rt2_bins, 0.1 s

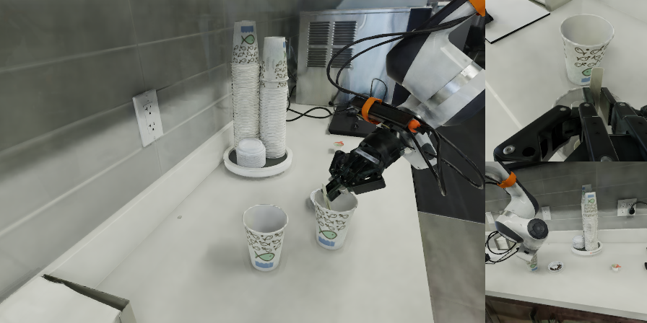R 486 87 134, 26 81 -53, 95 -30 1, 11. Camera 222 535 475, 68 -56 -47, -65 -76 -4

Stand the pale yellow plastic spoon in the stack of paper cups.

0 128 128 128 128 128 128 255
